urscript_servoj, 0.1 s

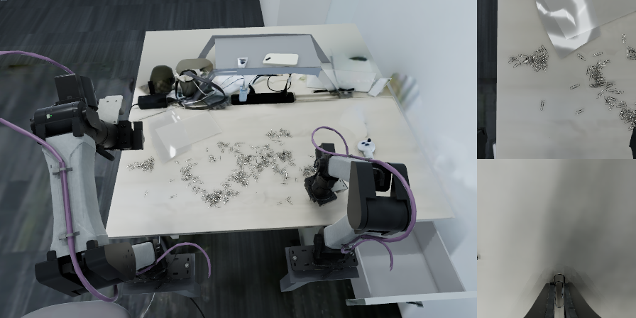R joints -7 87 34 -36 0 65, 200 -275 13, 0 -1 -100, -95 -32 0, 5. L joints 12 74 90 -78 6 11, 275 290 321, 49 -1 -87, -1 -100 1, 90. Camera -135 16 867, 52 -3 -85, -7 -100 0
servoj([-0.1232, 1.5174, 0.5891, -0.6367, 0.0020, 1.1263]) # right
rq_move(239) # right
servoj([0.2075, 1.2865, 1.5746, -1.3648, 0.1106, 0.1919]) # left
rq_move(0) # left

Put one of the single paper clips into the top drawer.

servoj([-0.1255, 1.4992, 0.5956, -0.6967, -0.0022, 1.1080]) # right
rq_move(255) # right
